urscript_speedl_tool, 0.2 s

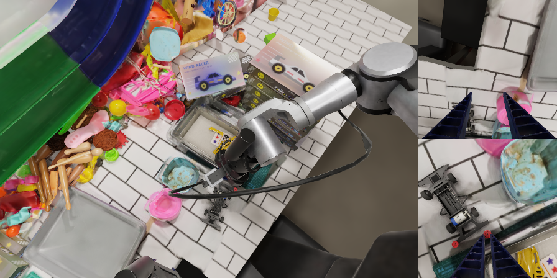R 45 715 121, -31 93 -22, -58 0 82, 12. L -121 644 -135, -1 100 -2, -93 -1 37, 51. Camera 771, 1 94 34, 100 -1 0

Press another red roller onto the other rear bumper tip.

speedl(in_tool([-0.010, -0.003, 0.026, 0.00, 0.00, 0.00]), a=5) # right
rq_move(255) # right
speedl(in_tool([0.000, 0.000, 0.000, 0.00, 0.00, 0.00]), a=5) # left
rq_move(128) # left
